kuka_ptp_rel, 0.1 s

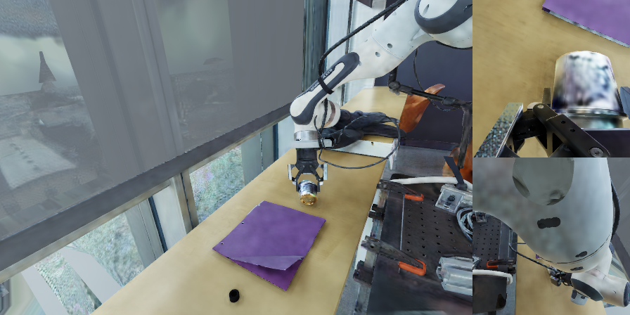R joints -36 66 20 -79 1 118 39, 583 -131 38, -24 47 -85, 90 44 -1, 72. Camera 316 579 517, 59 -70 -40, -79 -61 -9

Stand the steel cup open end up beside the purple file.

PTP_REL {A1 0.08, A2 -2.01, A3 -0.21, A4 -3.07, A5 -0.39, A6 2.76, A7 0.39}
GRIP(32.3)
